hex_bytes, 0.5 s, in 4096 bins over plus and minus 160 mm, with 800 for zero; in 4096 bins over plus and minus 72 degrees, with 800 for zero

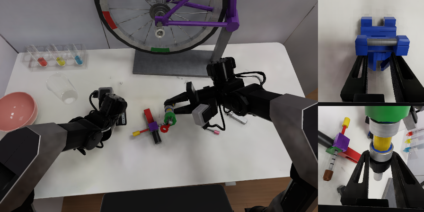R 34 545 248, -93 36 -9, -34 -74 57, 26. L -165 673 285, -3 78 62, 100 0 5, 30. Camera 696, 0 91 42, 100 0 0

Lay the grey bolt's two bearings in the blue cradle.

93E8DE75D8B97776D6FFF8C58376BF7E1817820FFF
